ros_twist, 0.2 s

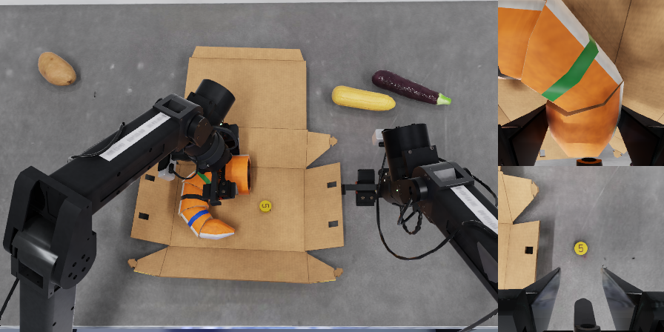R 338 -239 77, 41 1 -91, 2 -100 0, 46. L 377 26 47, 4 -36 -93, 100 -2 5, 70. Camera -15 -15 848, 46 2 -89, 2 -100 -1

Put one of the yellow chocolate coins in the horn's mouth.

right_twist: {linear: {x: 0.000, y: 0.000, z: 0.000}, angular: {x: 0.00, y: 0.00, z: 0.00}}
right_gripper: {position: 0.046}
left_twist: {linear: {x: 0.001, y: 0.003, z: 0.001}, angular: {x: 0.00, y: 0.01, z: 0.00}}
left_gripper: {position: 0.028}
